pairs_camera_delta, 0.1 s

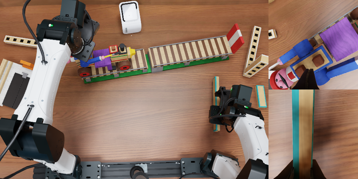R 325 102 886, 2 9 100, 99 11 -3, 15. L -179 -135 760, -4 -3 100, 90 43 5, 0. Camera 910, 1 -31 -95

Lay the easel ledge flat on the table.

R: position x=-12 y=-45 z=-26 rotation rx=+7.2 ry=-1.6 rz=-11.0 grip=-15
